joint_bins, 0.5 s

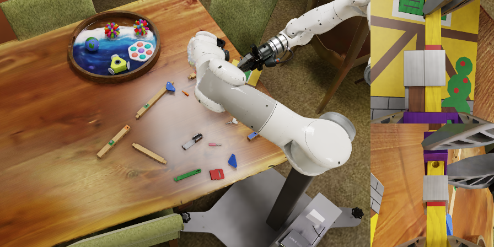R joints 2 -38 -57 -78 -22 -37 -44, 459 -112 102, 30 91 -30, 29 22 93, 12. L joints -15 -75 43 -71 -98 37 -42, 432 -41 99, -17 -45 -87, -86 -36 35, 30. Camera -33 693 1204, 36 -36 -86, -71 -70 0

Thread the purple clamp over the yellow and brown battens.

128 128 128 128 128 128 128 0 128 127 128 128 128 129 128 130
